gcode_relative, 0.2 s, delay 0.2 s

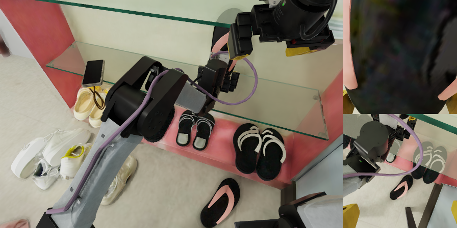R 273 -179 680, 44 -3 -90, -1 -100 3, 94. L 525 -186 446, 89 -42 -20, -43 -90 3, 88. Camera -46 13 887, 65 -1 -76, -5 -100 -3

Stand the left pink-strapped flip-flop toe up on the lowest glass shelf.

T2 G91 G1 X-7.5 Y5.0 Z-36.2 A5.3 B6.1 C0.7 S47.3
